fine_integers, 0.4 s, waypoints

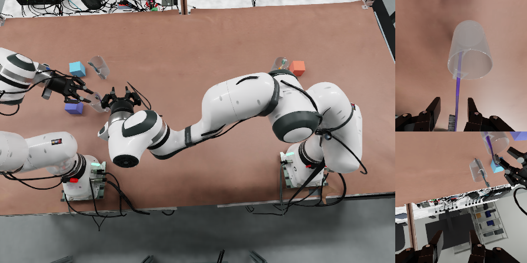R 235 263 350, 88 25 -42, -15 96 25, 42. L 318 476 164, -10 -64 -76, 99 -15 -1, 43. Camera -206 -13 1103, 32 -1 -95, -6 -100 0
23466,26314,35031,9,20165,3531,4211,31827,47632,16439,19683,16916,-7269,4255

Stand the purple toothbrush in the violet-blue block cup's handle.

23488,26314,35027,29,20180,3538,4219,32576,50425,26665,19519,16855,-7255,4229
